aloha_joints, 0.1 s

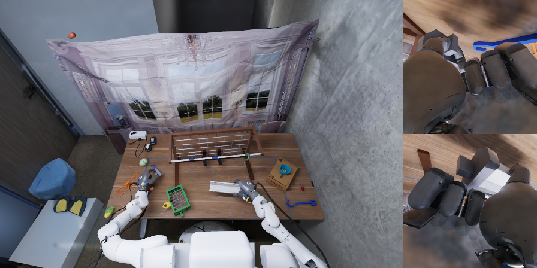R joints -82 -51 -9 -138 -40 -27 23, 432 -157 122, 12 25 -96, -99 14 -8, 61, tips -58 -134 232, -57 -213 233, -17 -147 130, 6 -146 128, 25 -145 122. L joints 30 69 69 -81 -25 -6 35, 592 398 51, 41 -42 -81, 73 69 1, 10, tips -73 156 215, -75 173 216, -37 148 124, -17 150 124, 3 154 118. Camera -89 39 1346, 63 2 -77, 0 -100 -3
[0.527, 1.206, 1.202, -1.419, -0.439, -0.106, 0.617, 0.10, -0.073, 0.156, 0.215, -0.075, 0.173, 0.216, -0.037, 0.148, 0.124, -0.017, 0.150, 0.124, 0.003, 0.154, 0.118, -1.424, -0.890, -0.152, -2.410, -0.698, -0.477, 0.399, 0.65, -0.058, -0.134, 0.232, -0.057, -0.213, 0.233, -0.017, -0.147, 0.130, 0.006, -0.146, 0.128, 0.025, -0.145, 0.122]

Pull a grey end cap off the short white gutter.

[0.530, 1.194, 1.203, -1.399, -0.435, -0.117, 0.615, 0.00, -0.073, 0.156, 0.215, -0.075, 0.173, 0.216, -0.037, 0.148, 0.124, -0.017, 0.150, 0.124, 0.003, 0.154, 0.118, -1.424, -0.890, -0.152, -2.410, -0.698, -0.477, 0.399, 0.20, -0.058, -0.134, 0.232, -0.057, -0.213, 0.233, -0.017, -0.147, 0.130, 0.006, -0.146, 0.128, 0.025, -0.145, 0.122]
